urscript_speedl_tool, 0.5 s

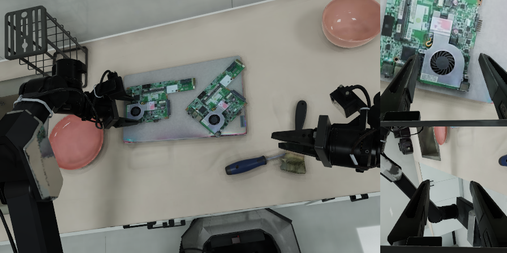R 76 521 149, -89 37 25, 35 93 -11, 40. L -281 661 296, 58 79 17, 30 -1 -96, 65. Camera 720, -17 93 34, 98 18 0

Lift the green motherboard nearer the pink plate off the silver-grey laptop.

speedl(in_tool([0.000, 0.000, 0.000, 0.00, 0.00, 0.00]), a=5) # right
rq_move(159) # right
speedl(in_tool([-0.005, -0.002, 0.001, 0.00, 0.00, 0.00]), a=5) # left
rq_move(97) # left
